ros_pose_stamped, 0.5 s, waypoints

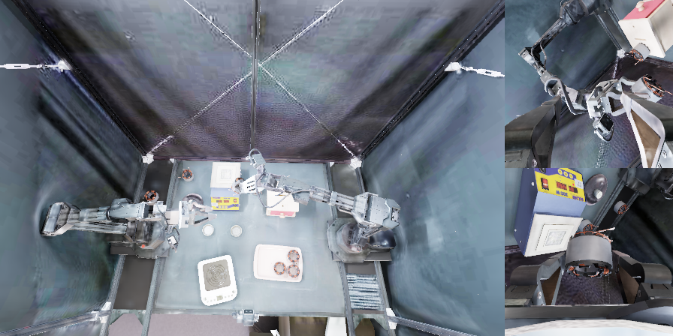R 171 52 275, 25 72 -65, -47 68 57, 57. L 29 141 364, 7 -93 -36, 58 33 -75, 64. Camera -178 5 1151, 44 0 -90, 2 -100 1
right_pose: {position: {x: 0.1707, y: 0.0516, z: 0.2749}, orientation: {x: -0.177, y: 0.891, z: 0.361, w: 0.211}}
right_gripper: {position: 0.0570}
left_pose: {position: {x: 0.0285, y: 0.1414, z: 0.3645}, orientation: {x: 0.231, y: 0.792, z: -0.530, w: 0.198}}
left_gripper: {position: 0.0644}

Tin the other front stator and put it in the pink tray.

right_pose: {position: {x: 0.1084, y: 0.0130, z: 0.2946}, orientation: {x: -0.077, y: 0.891, z: 0.424, w: 0.142}}
right_gripper: {position: 0.0438}
left_pose: {position: {x: 0.0284, y: 0.1414, z: 0.3655}, orientation: {x: 0.232, y: 0.793, z: -0.528, w: 0.197}}
left_gripper: {position: 0.0652}
